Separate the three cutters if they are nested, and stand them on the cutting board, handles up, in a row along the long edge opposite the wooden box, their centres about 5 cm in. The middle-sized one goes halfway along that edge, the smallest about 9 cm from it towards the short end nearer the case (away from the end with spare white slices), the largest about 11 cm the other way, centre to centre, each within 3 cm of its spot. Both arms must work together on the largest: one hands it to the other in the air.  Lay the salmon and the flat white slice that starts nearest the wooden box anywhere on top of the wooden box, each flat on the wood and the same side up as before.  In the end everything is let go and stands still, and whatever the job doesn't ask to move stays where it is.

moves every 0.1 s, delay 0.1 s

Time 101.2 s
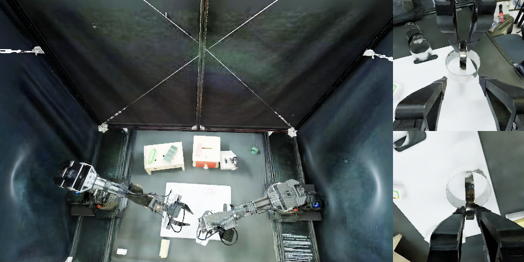C563 R514780265501600500463501407012 L500775272585542469466500406041

R501495499 L499507497
R501495499 L499507498
R501495499 L499506498
R500495498 L499504498
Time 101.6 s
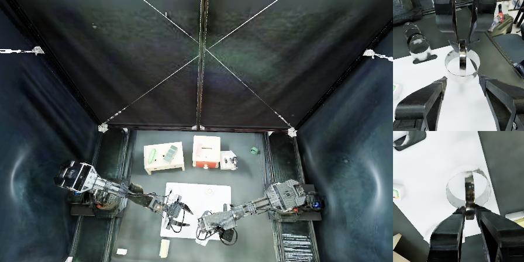C563 R514780265501600501463501407012 L500776272585543469466499406041

R500495499 L499503498
R500495499 L499501498
R500497500
R500496500
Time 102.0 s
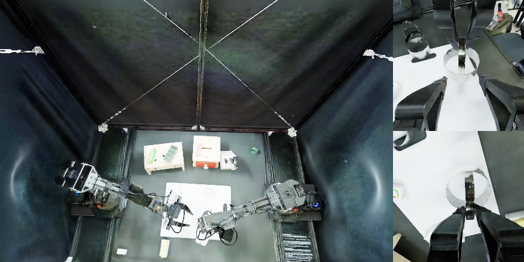C563 R514780265501600501463501407012 L499777272585543468465499406041

R500497500
R500497499
hold
hold
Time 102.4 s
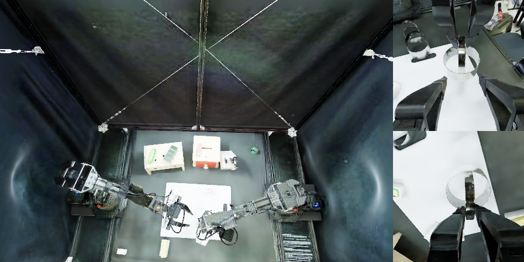C563 R514779265501600500463500407012 L499777271585543468465499406041

hold
L505501498500500500491
L509504497500501500491
L517504494500502499494
L524503491499502498500
L524502492
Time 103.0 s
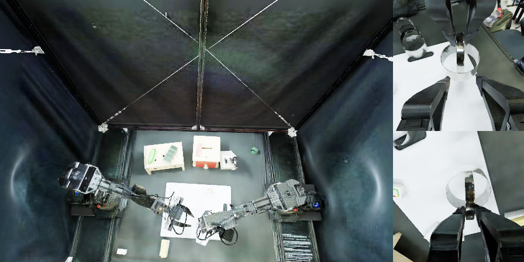C563 R514779265501600500463500407012 L502781270583545467463499407032

L522501493
L516497496
L509495497
L506492499
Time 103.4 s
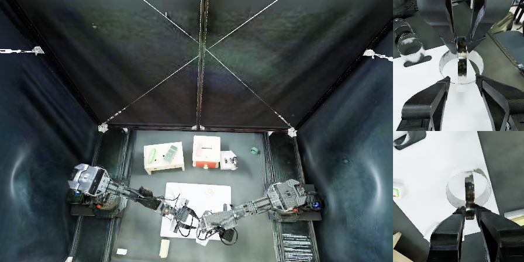C563 R514779265500600500463500407012 L507783268583545467463499407032

L505493499
L505493498
L504492498
L503494499
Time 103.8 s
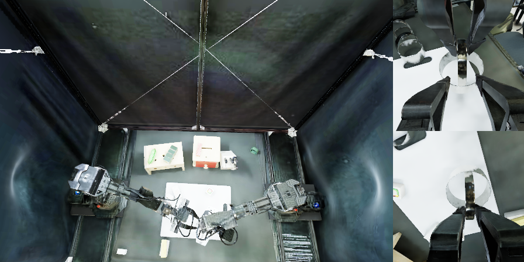C563 R514779265500600500463500407012 L508783268583544467463499407032

L502496500
L501497500
L501498501
hold
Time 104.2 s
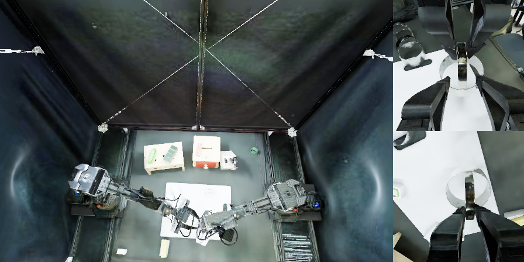C563 R514779265500600500463500407012 L508782268584543466463499407032

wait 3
L500499500500500500468
L500499500500500500468
L500498500500500500482
L500499500500500500489
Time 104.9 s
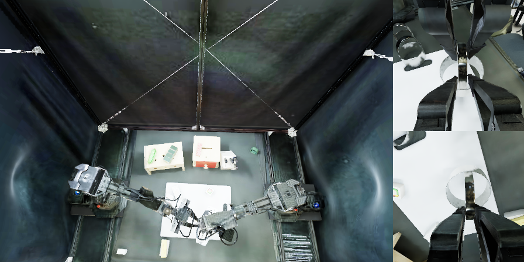C563 R514779265500600500463500407012 L508782268584543466463499407012

L500499500500500500489
L500499500500500500489
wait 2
R500500500500500501522
R500500500500500501522
R501501500500500500516
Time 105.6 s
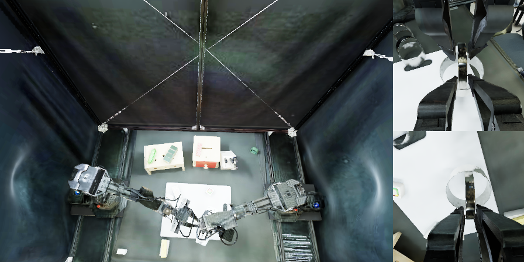C563 R513778265500600500463500407023 L508782268584543466463499407012

R502502500
R502502500
R502501500
R501501499
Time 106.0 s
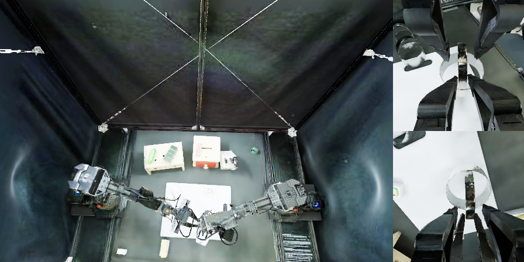C563 R513779265500600500463500407032 L508781268584543466463499407012

R507492503500501500500
R514482507500502499500
R530489517499514500511 L491503501500502500490
R543502526499525500511 L483504503500503500490
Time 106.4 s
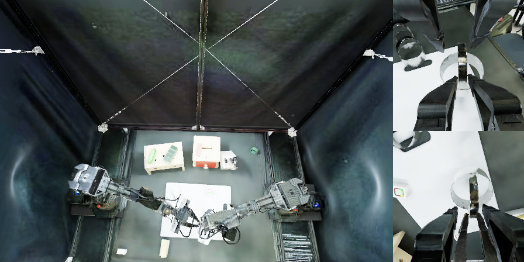C563 R517775267500600500461500408034 L508781268584543466463499407012

R550514531500535500506 L460512504500508501490
R552519535500540500500 L443518508500512501490
R553522534500540500500 L433523508501515501490
R553522535500538500500 L429527508501516502490
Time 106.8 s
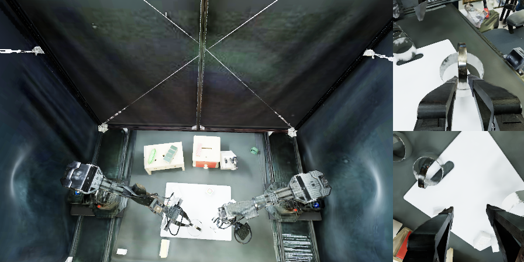C563 R535778276499600500426499432042 L495783268580541456452499412012

R540518527500527499500 L439530506501513503490
R528515520500517499500 L449532505501509503490
R514510511500508499500 L468531503500504503490
R505507505500504498500 L481530502500501503490
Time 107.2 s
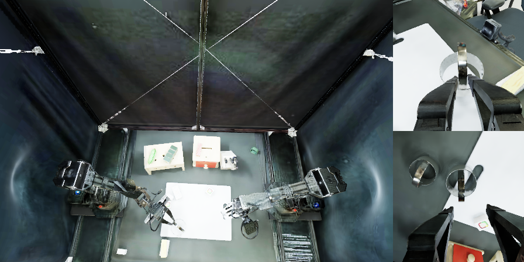C563 R549783284498600500410498457042 L477789269573541445440500420012

R501505503 L490528502500499504490
R500505502 L492525503500499504490
R500505502 L492520502500499504490
R499505502 L492516502500499505490
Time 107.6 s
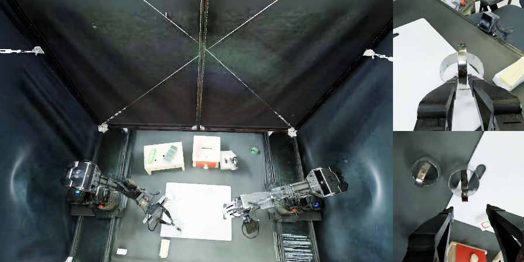C563 R550783285498600500409498458042 L475794269573540445439501420012

R500505502 L492513502500499505490
R500504501 L492513502500500505490
R500503501 L491513502500500504490
R500502500 L492512502500499504490
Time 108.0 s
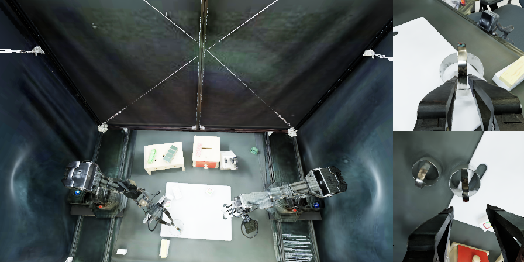C563 R550784285500600500409499460042 L475795269573541445439500420012

L494509501500499503490
L496506501
L497504500
L498502500
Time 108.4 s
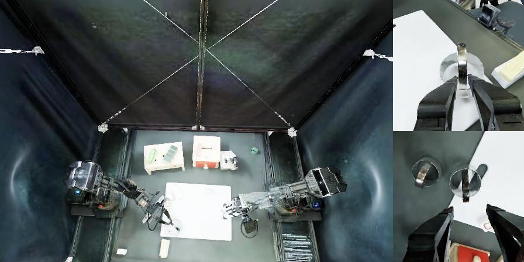C563 R550784286500600500408500460042 L474797270572542445440498420012

hold
hold
hold
hold
R500506501500500501490 L501499500500501500521
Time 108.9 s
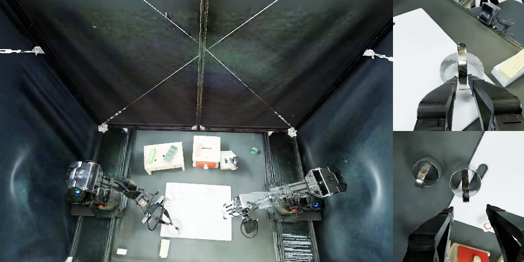C563 R550784286500600500408500460042 L473798270572543446440498420012

R501513501500499500490 L500499500500501500521
R500521503500499500494 L499484502501500498516
R500526504 L499468505502498496500
R500525504 L499452509508496487529
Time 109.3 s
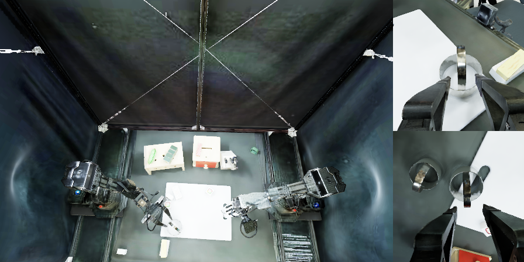C563 R550789286500600500408500460033 L473795270572543445440499420031

R500522503 L498447511514495481529
R500513502 L504444517518492480516
R500506501 L511443524519487482500
R500502501 L527468534519484496500
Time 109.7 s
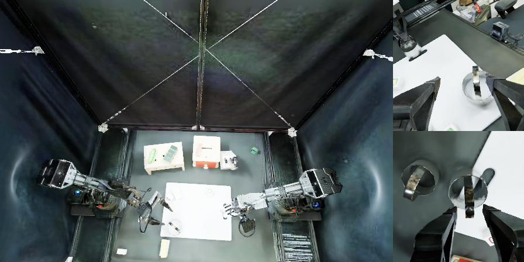C563 R550796287500600499408500460033 L473777275584535459449528419059

L539491538517482509500
L546512540515484521500
L546522538510486527500
L539518535506489523500
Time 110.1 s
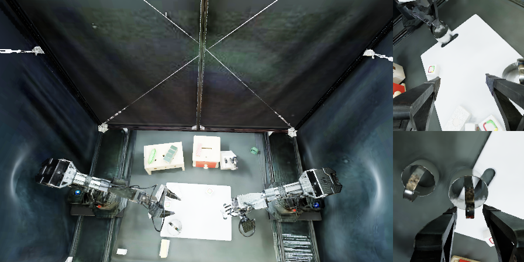C563 R550796287500600499408500460033 L485777288584553484459542419059

L532514525499495518500
L535516526494496519500
L544520530488498520500
L549522536484500519500
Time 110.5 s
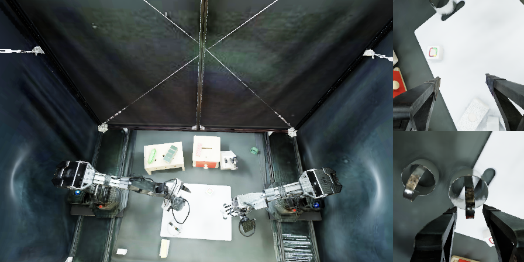C563 R550796287500600499409500459033 L496786298566574490452532418059

L549521537481502513500
L549520536479504508500
L540514528483503502500
L532506521487502499500
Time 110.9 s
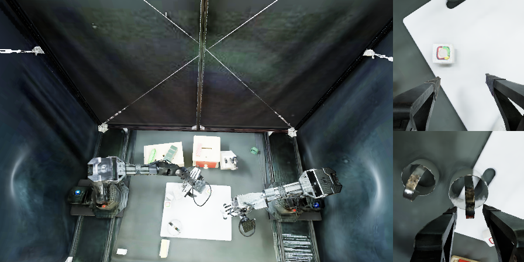C563 R550796287500600499409500459033 L511798311551581471445505416059

L520497511493501497500
L512490503497501497500
L507488501
L506488502
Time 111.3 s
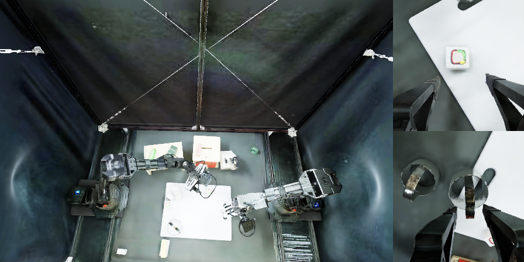C563 R550796287500600499409500459033 L516801314551578464445498417059

L506488503
L506488502
L504490502
L503493502
